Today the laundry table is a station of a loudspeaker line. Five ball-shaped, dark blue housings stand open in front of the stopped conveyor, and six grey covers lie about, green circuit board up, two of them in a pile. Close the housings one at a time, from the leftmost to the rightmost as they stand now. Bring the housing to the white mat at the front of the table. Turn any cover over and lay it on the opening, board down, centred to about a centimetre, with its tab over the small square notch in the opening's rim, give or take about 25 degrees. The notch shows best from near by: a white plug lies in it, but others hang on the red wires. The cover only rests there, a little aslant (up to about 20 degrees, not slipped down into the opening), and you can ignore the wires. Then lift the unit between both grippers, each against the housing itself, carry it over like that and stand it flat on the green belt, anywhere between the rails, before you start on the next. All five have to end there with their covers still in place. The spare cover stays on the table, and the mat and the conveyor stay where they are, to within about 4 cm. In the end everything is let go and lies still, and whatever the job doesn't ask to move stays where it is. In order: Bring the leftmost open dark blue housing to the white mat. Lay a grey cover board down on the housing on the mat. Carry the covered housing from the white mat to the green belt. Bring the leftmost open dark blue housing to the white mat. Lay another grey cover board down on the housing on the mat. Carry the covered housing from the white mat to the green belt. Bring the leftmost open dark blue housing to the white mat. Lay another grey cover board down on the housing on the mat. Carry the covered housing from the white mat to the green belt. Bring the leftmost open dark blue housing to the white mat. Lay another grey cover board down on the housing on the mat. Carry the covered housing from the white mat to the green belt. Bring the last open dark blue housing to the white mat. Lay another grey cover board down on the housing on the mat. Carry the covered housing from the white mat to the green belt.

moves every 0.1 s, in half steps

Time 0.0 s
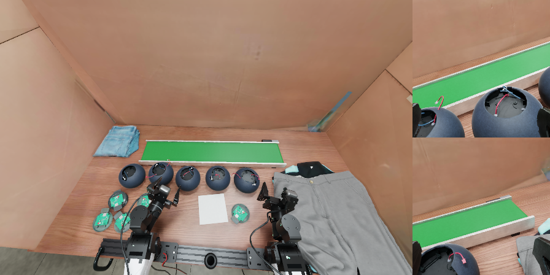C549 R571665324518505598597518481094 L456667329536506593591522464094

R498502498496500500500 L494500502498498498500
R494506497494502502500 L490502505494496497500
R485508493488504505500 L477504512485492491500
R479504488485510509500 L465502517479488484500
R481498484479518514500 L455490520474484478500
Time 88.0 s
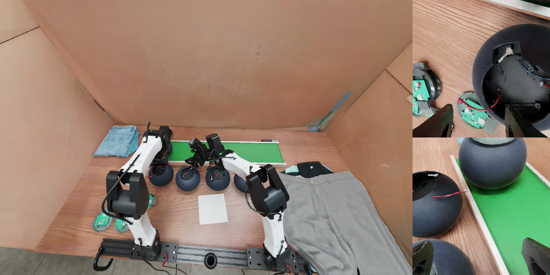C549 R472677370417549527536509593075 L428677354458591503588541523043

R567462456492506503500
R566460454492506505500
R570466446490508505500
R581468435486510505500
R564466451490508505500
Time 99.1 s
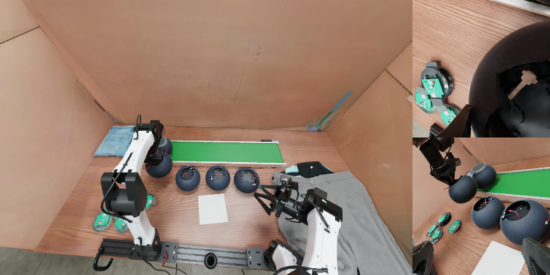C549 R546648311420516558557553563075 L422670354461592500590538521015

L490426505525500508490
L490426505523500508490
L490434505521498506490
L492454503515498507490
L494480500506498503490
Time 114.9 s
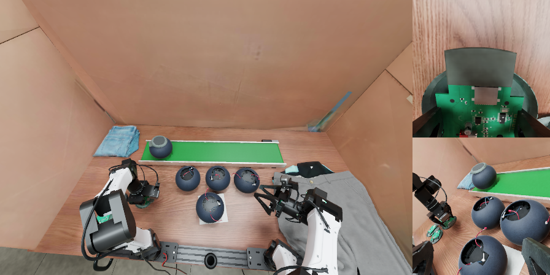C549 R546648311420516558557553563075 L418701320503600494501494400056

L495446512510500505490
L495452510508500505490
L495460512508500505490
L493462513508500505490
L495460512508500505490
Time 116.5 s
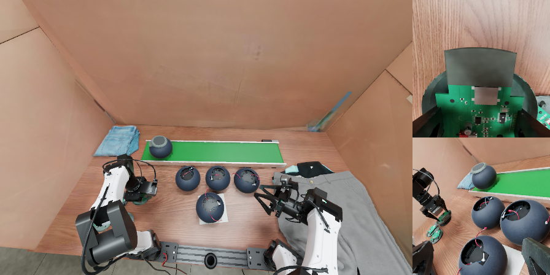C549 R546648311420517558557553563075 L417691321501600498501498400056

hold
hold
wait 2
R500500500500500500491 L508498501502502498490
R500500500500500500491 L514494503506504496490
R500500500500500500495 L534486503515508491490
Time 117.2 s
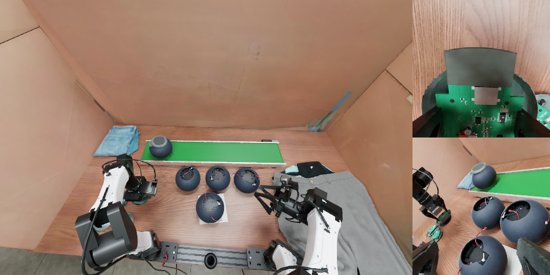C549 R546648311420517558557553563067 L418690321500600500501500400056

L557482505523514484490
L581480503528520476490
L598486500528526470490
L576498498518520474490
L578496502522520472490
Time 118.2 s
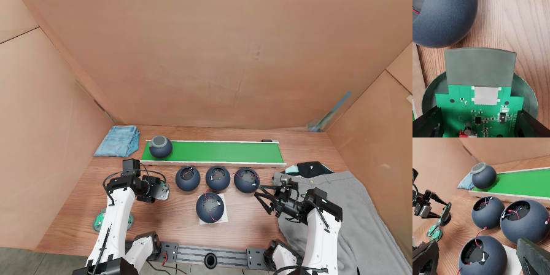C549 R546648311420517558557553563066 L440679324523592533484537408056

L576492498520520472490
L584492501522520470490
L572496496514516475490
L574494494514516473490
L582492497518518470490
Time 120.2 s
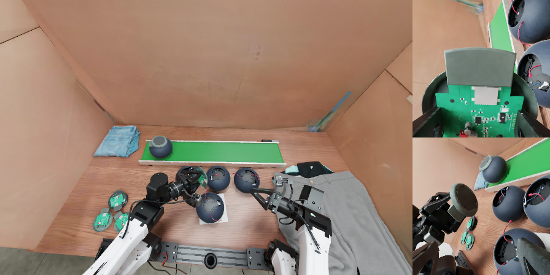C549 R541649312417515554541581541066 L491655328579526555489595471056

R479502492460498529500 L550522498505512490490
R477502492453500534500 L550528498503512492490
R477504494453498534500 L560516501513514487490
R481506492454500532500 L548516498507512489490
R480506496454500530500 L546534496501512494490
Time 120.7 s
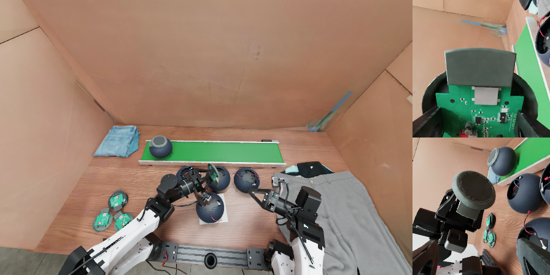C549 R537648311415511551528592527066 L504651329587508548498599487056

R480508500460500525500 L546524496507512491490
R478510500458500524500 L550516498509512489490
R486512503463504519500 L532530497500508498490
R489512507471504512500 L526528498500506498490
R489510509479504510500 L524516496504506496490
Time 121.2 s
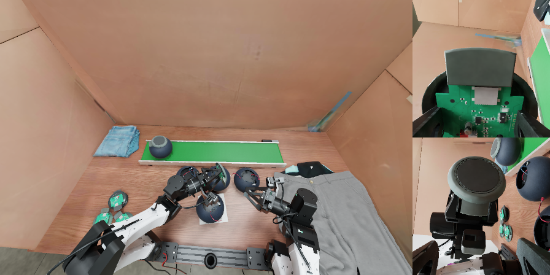C549 R533648310413508548516598512066 L512649329591496542506600498056

R487510511485504507500 L526516498504506496490
R489510511486506505500 L522516498502506498490
R491510511484506505500 L522512498502504498490
R493508511490506503500 L520508498502504498490
R493508511492504501500 L520502498504504496490
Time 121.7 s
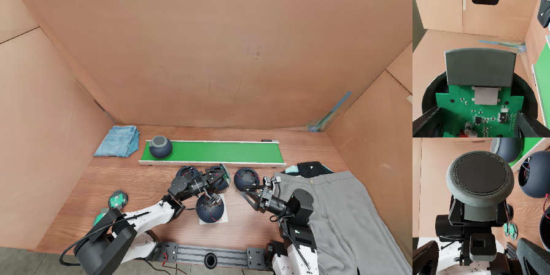C549 R531649311412508547513599506066 L516650329592492538508600501056

R491510511494504500500 L520498502506504496490
R491508513 L518500502506504496490
R495510510496506500500 L512504501
R499510510494506500500 L510506499
R501510508496504500500 L508504497
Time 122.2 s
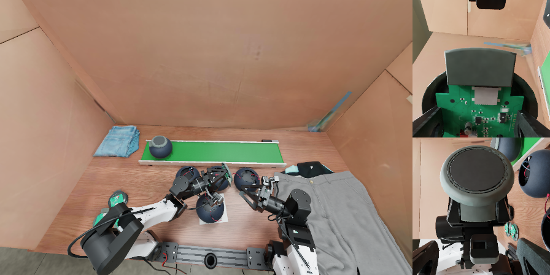C549 R530649312413508548512599505066 L518650329592489537510599504056

R500506506 L508504497
R499506506 L508504497
R499506506 L506504498
R500506506
R502504504
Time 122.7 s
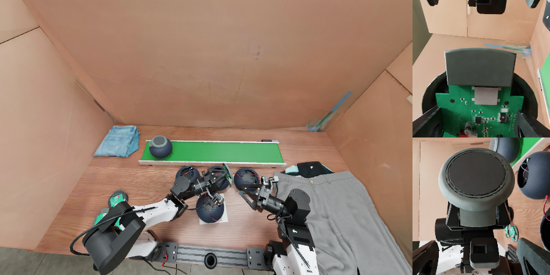C549 R530649313413509548512599504066 L519650329593489536510599504056

hold
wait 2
R496500502
R492500503
R483502509
R477504514498502498500
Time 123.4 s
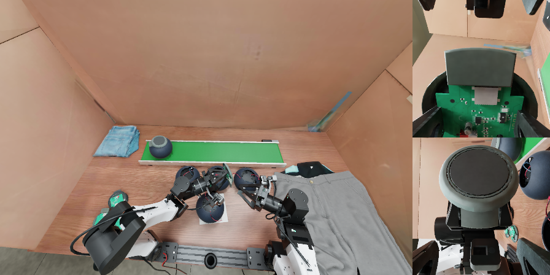C549 R528649313412508547513599506066 L519650329593489536511599504056

R473506518494504499500
R478504522496506498500
R482502522498506498500
R488500519498506500500
R489498515
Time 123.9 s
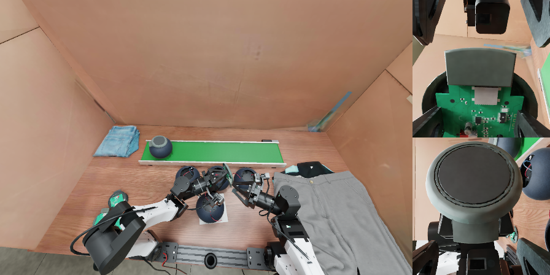C549 R523650316412510547514599505066 L519650329593489536511599504056

R489498513
R487500511
R489500511
R493500509
R495498508
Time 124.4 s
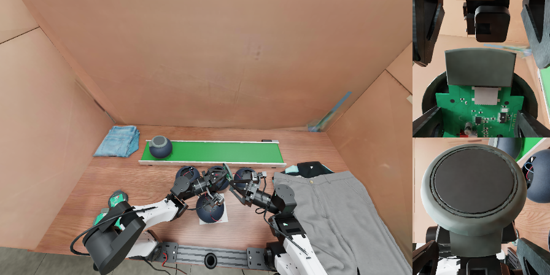C549 R520651318412510547514599504066 L519650329593489536511599504056

R496496504500502500460
R498496502500502500460
R498494502500502500479
R498498500498502500487
R500496500498502500487
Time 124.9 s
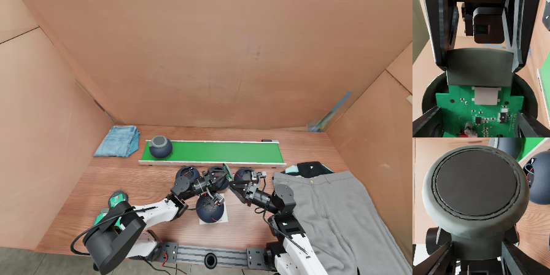C549 R520651318413510548514599504038 L519650329593489536510599504056

R500496500500502500487
hold
hold
hold
hold
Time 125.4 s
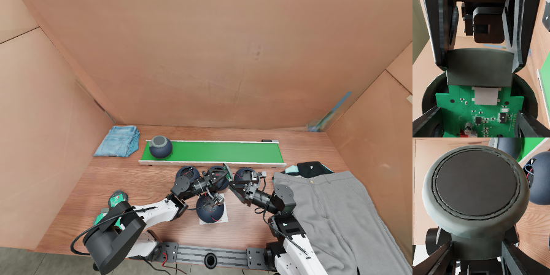C549 R520651318413510548514599504038 L519650329593489536510599503056

hold
hold
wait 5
L498498500500500500517
L498498500500500500517
L500498500500500500512
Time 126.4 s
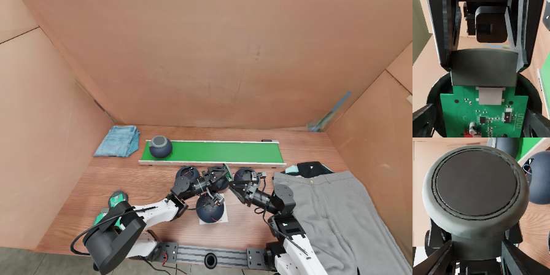C549 R520651318413511549514599503038 L519650329593489536510599504071

R498494500
R498494500
R498494500
R498494500 L496500498
R498494500 L492502497
R498496498504498498490 L475506490
R500498498504496498490 L460512483
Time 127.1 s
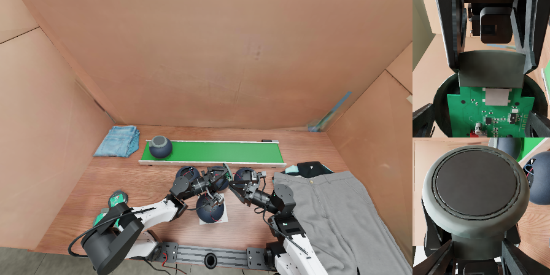C549 R520650318413510548514599504038 L518648328592487536512599505072

R498508498509492493490 L436528477490500505522
R498518498515486489490 L422542474483500507522
R498516496513488491490 L444542477482504505510
R497516490523482488490 L448552476470506506500
R497518488529476484490 L440568481459504511500
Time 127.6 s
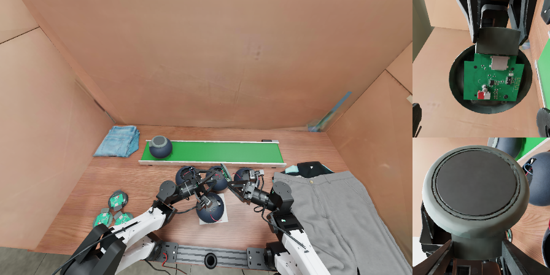C549 R519652318411512544519597512038 L505651326591492540509600499093

R497520488525478486490 L446558480465502509500
R495520486531474483490 L448554476462504505500
R495520486535472481490 L442572479452504508500
R497510488531476485490 L454564480458504507500
R495512486535474485490 L458558475460506505500
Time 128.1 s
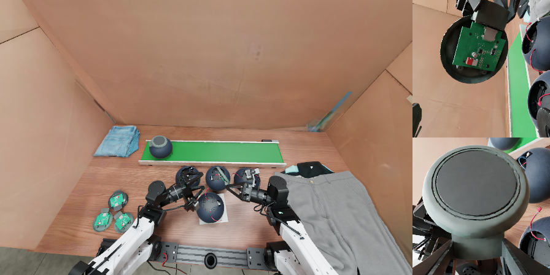C549 R518658318407517534526593526038 L494657325590504544505598480093

R495514486539470483490 L454566474452504506500
R495520486543466480490 L446570474447502508500
R495518486551464480490 L450562472450502506500
R495516486557462481490 L458548473456504506500
R495514486559462483490 L462538477462504505500
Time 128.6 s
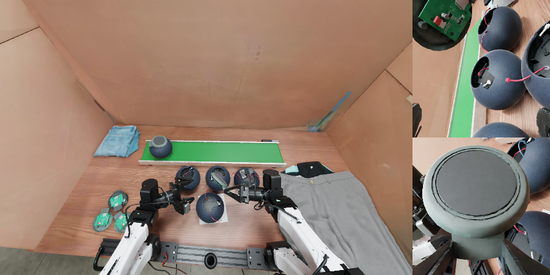C549 R516664316405526518532582547038 L481672321586530542501581441093

R493514487561460483490 L468536479464506505500
R493514487561460485490 L472540482464504505500
R493514491561460485490 L477542484464504505500
R491516489561460485490 L481544486464502505500
R491520491559460483490 L485544485462500505500
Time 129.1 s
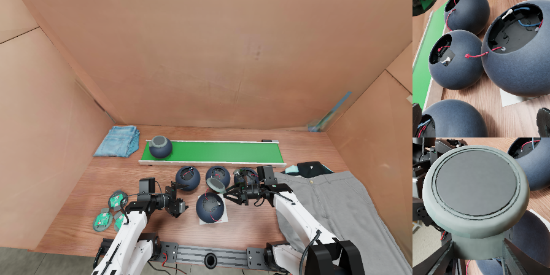C549 R515668315406535506529564571038 L476681317583545532498561421093

R491524491557462483490 L487548485458498507500
R491526493555462481490 L491550487457496510500
R493528491551462482490 L493552487455494510500
R495528492549464480490 L501556484452494508500
R495530492545464480490 L506556479451494508500
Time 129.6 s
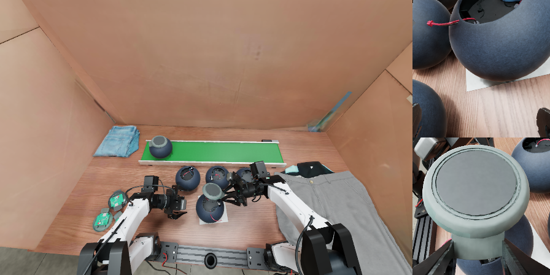C549 R514673314412547497516536592038 L474692315579559519496536407093

R497522492531474487490 L506538481464494503500
R497522492529474488490 L505528488472494502500
R497524488531472485490 L507524489476494500500
R495530488533470483490 L507520489480496500500
R497532488529472484490 L505510490486496497500
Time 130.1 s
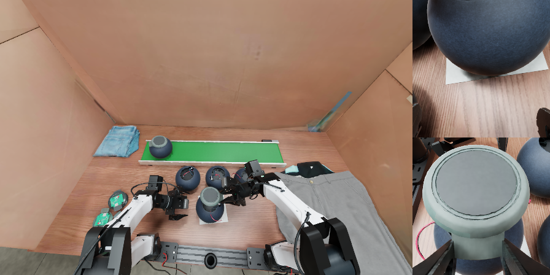C549 R512678313419559494500511599038 L474698313575565511497520402093

R499526490519480486490 L505506492490498495500
R499522492513486491490 L505504492490500495500
R500518494510490495490 L505504492492500495500
R499520492506490498490 L505504492492500495500
R499520490502492498490 L505500492494500495500
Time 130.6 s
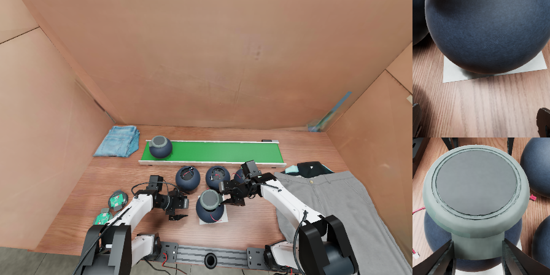C549 R512682313424565494492501600038 L474698313575565510498518402093

R499522488 L505500494496500494500
R499522486 L505498494
R501520484 L503500494
R502518480492498501490 L502502496
R502518478490498501490 L502502496
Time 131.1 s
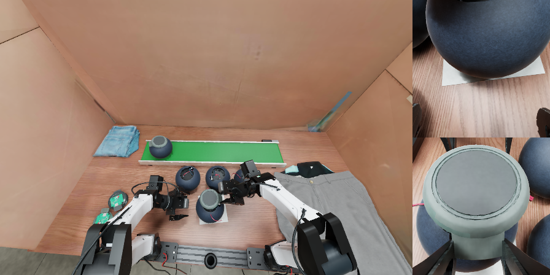C549 R512683314425565495491497600038 L475698312576564509498516401093

R502516478490498501490 L500504496
R502516478490498501490 L500504496
R502516478490498501490 L500504496
R500514480492498503490 L500504496
R499508486494498502490 L500504496
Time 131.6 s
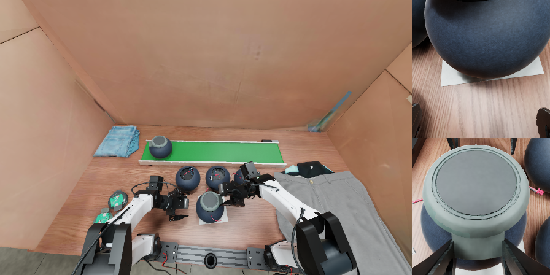C549 R513685313425566493491500600038 L475698312577564509498516401093

R497500490
R498496496
R498498496
hold
hold
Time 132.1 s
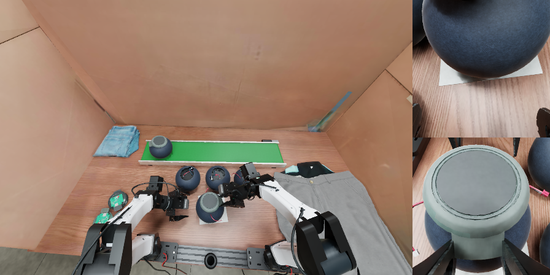C549 R512685312424565492490501599038 L475698312577564509498516401093

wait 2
R502504500
R502508500
R502514502502502500490
R502520506504502500490
R504516504
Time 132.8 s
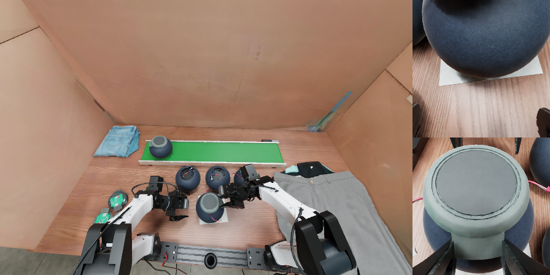C549 R512687311424565492490500599038 L475698312577564509498516401093

R504512504
R502506506
R503504508
R502504506
R502502506
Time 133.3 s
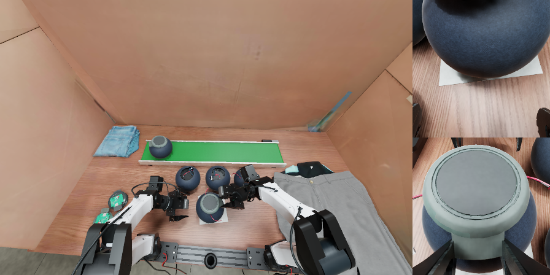C549 R512688311424565492490500599038 L475698312577564509498516401093

R502502506
R502502504
R502502504
hold
R502504502
R502508502
R502510500502500498528
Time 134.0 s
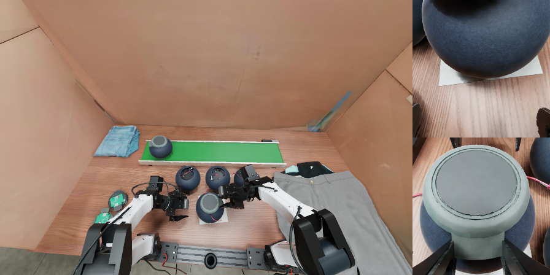C549 R512688312424564492490499599042 L475698312577564509498516401093

R502512500500500498528
R506508500500500498518
R510502499
R524488500
R540478503
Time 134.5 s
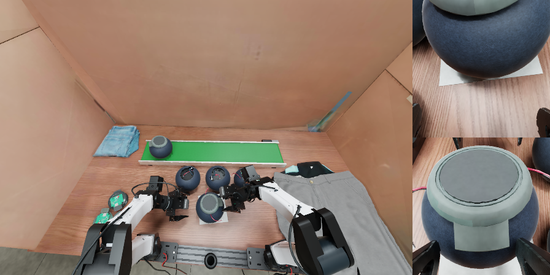C549 R515690310425565491491503600064 L475698312577564509498516401093

R553488506512506499530
R555498513524510502530
R544526500526516502514
R531548489524518502500 L502502500
R521552482516518501500
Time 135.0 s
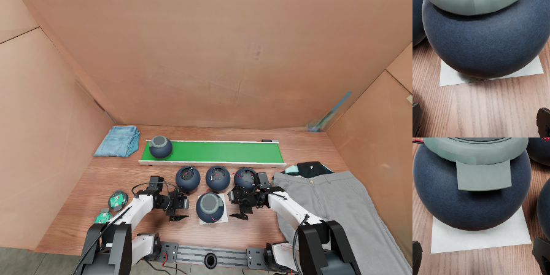C549 R523695311424564507499489599093 L475698312577564509498516401093

R515532485504516500500
R503524492500514498500 L508506499498500500500
R496522500502512498500 L516512499
R492524499500512498500 L518516497494498500500
R491524493496510498500 L514516495490496501500
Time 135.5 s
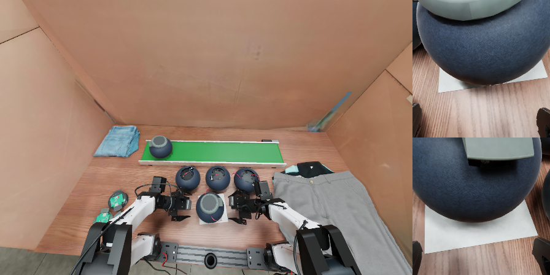C549 R523701310424563515506484598093 L477700312577564509497518402093

R496516494494508497500 L508512495490496501500
R494512497494506497500 L506512496492496501500
R492510499496504496500 L510514495492498501500
R490514497496504496500 L512516495492498501500
R490516497494504497500 L512518495492498501500
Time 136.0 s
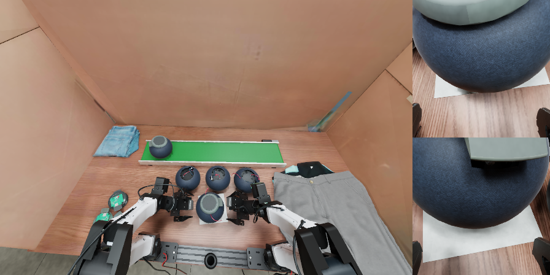C549 R521703310424563516507484598093 L480701312577564509497517402093

R494514497494504497500 L508518495490498501500
R496510498494504497500 L506514496490498501500
R498508498496504496500 L504510496492498501500
R500506498 L502508498
R500506498 L500508496
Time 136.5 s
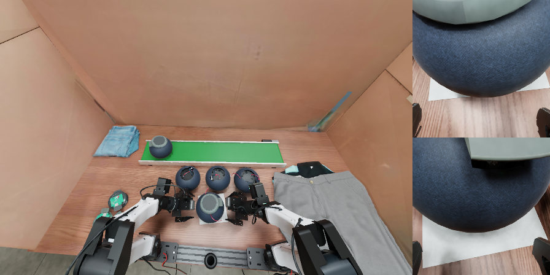C549 R520704309424563516508485599093 L481703312577564508498515401093

R502506500 L500506498
R500504500 L500506498
L500506498
hold
hold
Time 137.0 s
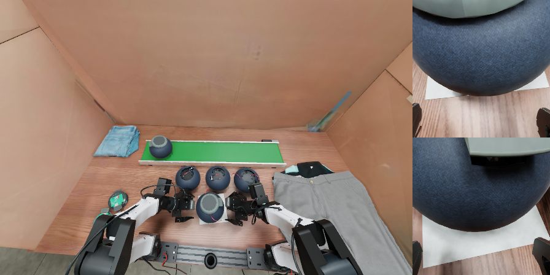C549 R520704309425564516509486599093 L481703311576564507498513401093

hold
hold
R496500500 L504500500
R492500499 L508500499
R484500499 L518500499
